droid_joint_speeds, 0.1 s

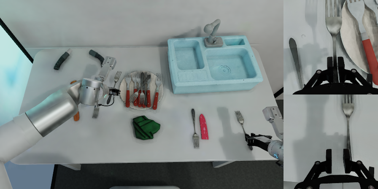R joints 72 102 -93 -119 94 37 -12, 361 -412 81, 52 7 -85, 13 -99 0, 17. L joints -76 39 88 -87 -116 40 45, 565 150 69, 51 -12 -85, -24 -97 0, 7. Camera 145 8 851, 45 1 -89, 2 -100 0

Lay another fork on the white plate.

[-0.01, 0.02, 0.00, 0.03, -0.02, 0.00, 0.04, 0.75, 0.00, 0.00, 0.00, 0.00, 0.00, 0.00, 0.00, 1.00]
